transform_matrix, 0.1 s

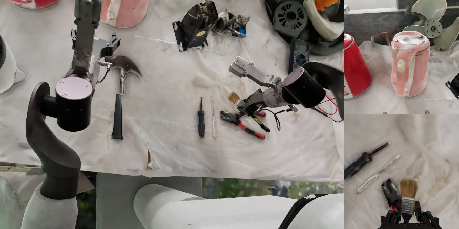R 324 -229 75, 8 8 -99, 75 -66 0, 24. L 466 213 222, 81 -15 -56, -17 -99 1, 71. Camera 148 195 871, 18 -23 -96, -5 -97 22
right matrix: 0.660 0.748 0.075 0.324 0.743 -0.664 0.081 -0.229 0.111 0.002 -0.994 0.075; gripper: 0.024
left matrix: 0.557 -0.169 0.813 0.466 -0.084 -0.985 -0.147 0.213 0.826 0.014 -0.563 0.222; gripper: 0.071

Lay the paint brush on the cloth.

right matrix: 0.855 0.505 0.119 0.337 0.499 -0.863 0.076 -0.159 0.141 -0.006 -0.990 0.081; gripper: 0.000
